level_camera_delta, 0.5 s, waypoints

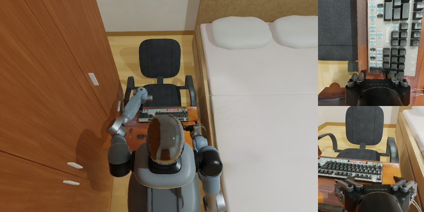R 215 1386 578, -14 60 79, 99 2 16, 104. L -185 1485 732, -11 99 2, 1 2 -100, 44. Camera 1526, -1 89 46, 100 1 0

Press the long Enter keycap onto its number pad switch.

L500498498500500500493
